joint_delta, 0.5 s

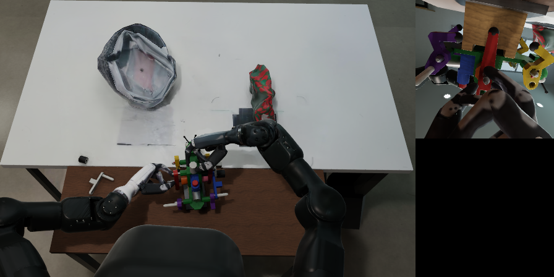R joints -72 -24 56 39 24 -15 54, 453 16 175, -79 57 -23, 58 82 3, 19, tips -74 91 151, -80 134 160, -83 101 130, -110 121 131, -96 103 84. L joints -63 49 -91 -18 -71 7 45, 445 72 109, 17 -98 6, 97 16 -17, 18, tips 65 100 154, 69 141 158, 74 111 130, 101 133 132, 88 112 84. Camera 28 -40 1102, 49 2 -87, 5 -100 1

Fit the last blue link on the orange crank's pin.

R499500503502499503504481t500499500i500500500r500500500 L497492501502496503505482t500500500m500500500
